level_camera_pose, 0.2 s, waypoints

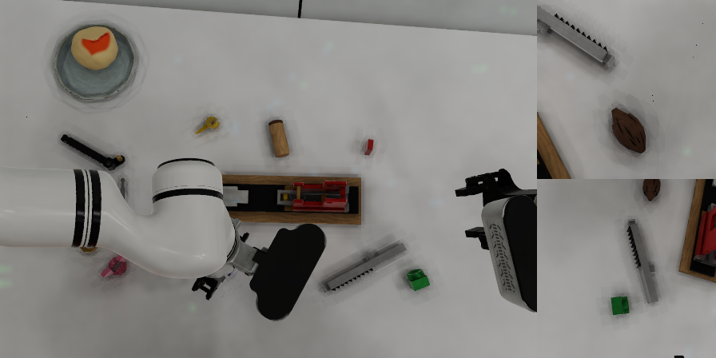R 236 793 129, -29 94 16, -24 -23 94, 42. L -56 878 75, -1 100 0, -52 -1 -85, 21. Camera 910, 0 98 21, 100 0 0
R559698282471594516476477594042 L486719269499600500448499415021

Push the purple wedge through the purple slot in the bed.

L487721268499600500448499414020
